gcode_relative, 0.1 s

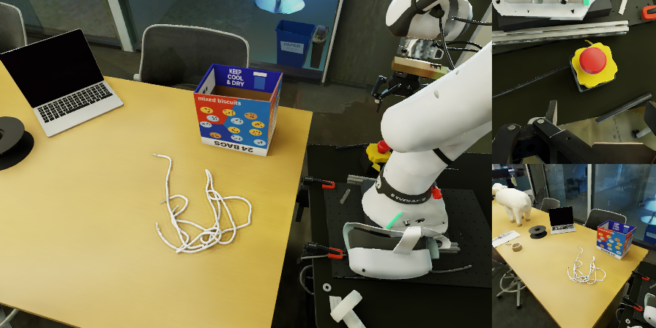R -15 -242 173, 8 43 -90, 98 -20 -1, 88. Camera 339 521 839, 7 -62 -78, -99 -11 0

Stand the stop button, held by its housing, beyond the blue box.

G91 G1 X4.8 Y3.0 Z-4.0 A0.3 B0.1 C3.5 S87.8
